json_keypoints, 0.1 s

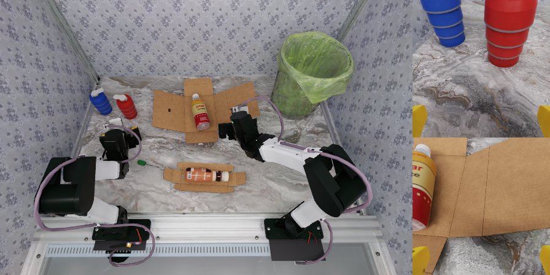R 383 -116 105, 80 12 -59, 14 -99 -2, 93. L 369 357 70, 86 29 -42, 30 -95 -3, 93. Camera -112 -1 853, 50 0 -87, 0 -100 -1
{"right": {"points": [287.7, -130.9, 176.0, 375.3, -60.1, 106.0, 391.2, -172.0, 104.0]}, "left": {"points": [266.1, 323.1, 119.9, 386.4, 303.5, 67.5, 352.5, 411.3, 71.5]}}

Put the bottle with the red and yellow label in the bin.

{"right": {"points": [293.8, -90.7, 177.7, 378.3, -20.5, 103.3, 394.0, -132.4, 101.4]}}
